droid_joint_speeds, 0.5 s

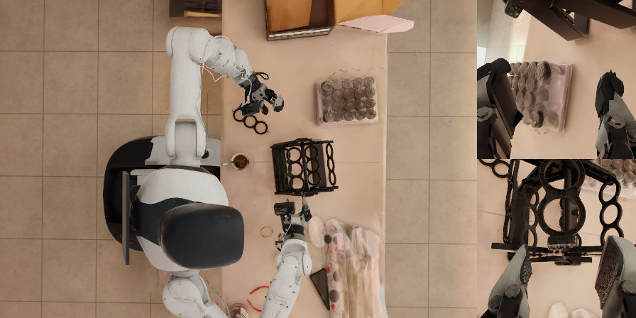R joints 17 -45 -19 -113 -25 -24 16, 372 38 349, 8 81 -58, 95 12 30, 58. L joints 90 16 -32 -107 71 26 44, 293 373 235, 63 -65 -42, -67 -18 -72, 66. Camera 199 180 2010, -2 0 -100, 100 1 -2

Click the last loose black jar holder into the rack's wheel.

[-0.63, 0.00, 0.11, 0.58, -0.74, -0.24, -1.27, 0.52, 0.12, 0.39, -0.11, -0.50, -0.71, -0.47, -0.78, 0.44]
